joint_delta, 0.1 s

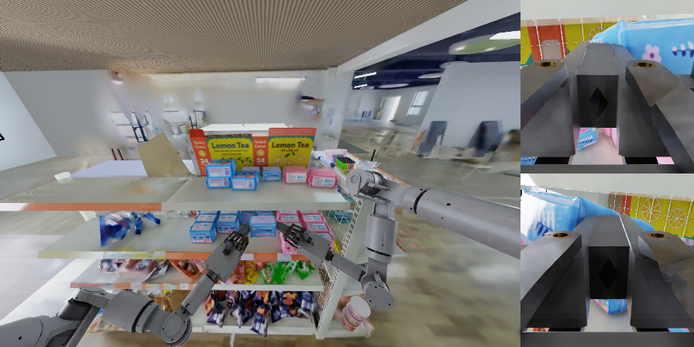R joints -8 88 -62 -107 -42 102 142, 573 -71 305, 61 79 7, 79 -61 9, 0. L joints 60 74 -5 -101 69 74 -98, 564 68 301, 87 -48 10, -47 -88 -6, 0. Torso joints 151. Base. Camera 96 -1 792, 90 2 -43, 1 -100 -1

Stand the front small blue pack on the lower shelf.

R484505521504523501499500 L505507497503483502498500 B500500500
